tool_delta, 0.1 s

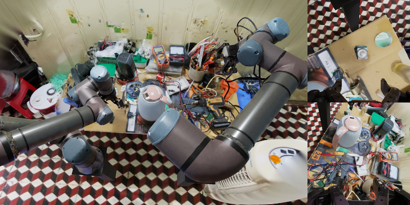R 314 676 583, -34 91 25, -21 -33 92, 63. L -219 937 519, 3 100 7, -85 -2 53, 83. Camera 1069, 2 87 49, 100 -2 0

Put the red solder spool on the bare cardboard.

R500500500500500500501 L399487422496500495501
